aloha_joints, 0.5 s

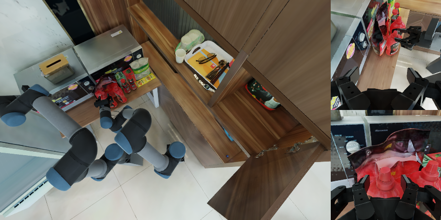R joints -127 -56 109 -209 -123 13, 427 338 219, 90 28 -34, 30 -95 0, 56. L joints -130 -93 88 -82 -128 95, 307 562 428, 45 -43 -79, -70 -72 -1, 85. Camera -135 -132 1312, 37 -1 -93, -3 -100 0
[-2.266, -1.620, 1.533, -1.429, -2.230, 1.665, 1.00, -2.222, -0.986, 1.903, -3.644, -2.140, 0.232, 0.66]

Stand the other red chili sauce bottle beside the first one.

[-2.266, -1.620, 1.533, -1.429, -2.230, 1.665, 1.00, -2.142, -1.172, 2.003, -3.534, -2.211, 0.272, 0.66]
